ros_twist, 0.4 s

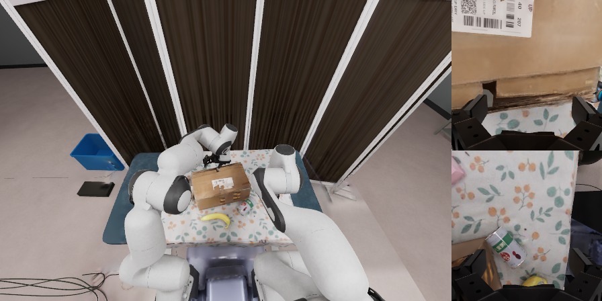R 323 -245 313, -1 0 -100, -100 -2 1, 85. L 559 63 221, -8 37 -93, -22 90 38, 85. Camera -105 -25 1141, 66 0 -76, -2 -100 -2

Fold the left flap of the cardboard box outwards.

right_twist: {linear: {x: 0.000, y: 0.000, z: 0.000}, angular: {x: 0.00, y: 0.00, z: 0.00}}
right_gripper: {position: 0.085}
left_twist: {linear: {x: 0.002, y: 0.001, z: -0.004}, angular: {x: 0.00, y: -0.01, z: 0.00}}
left_gripper: {position: 0.085}
